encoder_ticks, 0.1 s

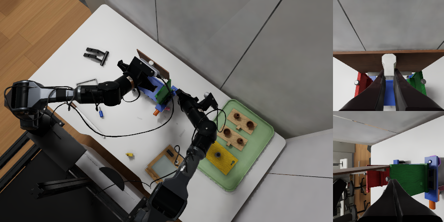R joints 5 109 -84 64 54 -20, 451 -100 251, 34 78 -53, 3 -57 -82, 0. L joints -47 109 -96 47 56 -66, 432 46 300, 77 5 -64, 4 -100 -3, 12. Camera 204 -239 1191, 16 14 -98, 64 -77 0
2103,3292,1097,2780,2657,1815,0,1518,3288,951,2585,2680,1296,12

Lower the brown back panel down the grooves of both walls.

2103,3292,1097,2780,2657,1815,0,1541,3299,904,2510,2694,1366,0
